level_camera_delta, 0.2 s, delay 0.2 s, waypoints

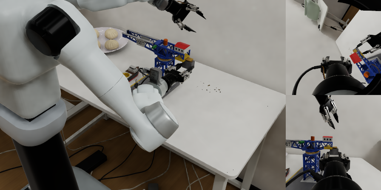R 189 756 1182, 62 3 78, 78 -3 -62, 46. L 228 587 1225, 79 60 16, -57 80 -17, 63. Camera 919, 0 61 79, 100 0 0

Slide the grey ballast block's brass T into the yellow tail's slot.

R488500510500500500496 L500500499499500500501
